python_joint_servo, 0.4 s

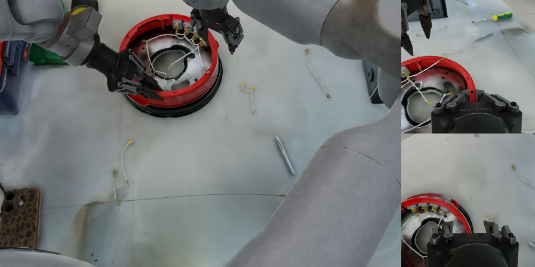R joints -160 -56 108 77 166 -14 74, 584 -215 110, 13 -11 -99, -52 -85 2, 61. L joints 156 74 -72 -68 -77 -10 40, 488 -93 69, -14 -69 -71, -98 20 0, 14. Camera 9 -194 904, 42 2 -91, 1 -100 -2
right.servo_j([-2.799, -0.974, 1.883, 1.349, 2.901, -0.241, 1.288])
right.gripper.move(0.061)
left.servo_j([2.717, 1.291, -1.253, -1.184, -1.343, -0.170, 0.700])
left.gripper.move(0.014)

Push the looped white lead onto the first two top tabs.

right.servo_j([-2.908, -0.888, 1.970, 1.285, 2.907, -0.407, 1.273])
right.gripper.move(0.042)
left.servo_j([2.719, 1.290, -1.250, -1.189, -1.340, -0.170, 0.690])
left.gripper.move(0.000)
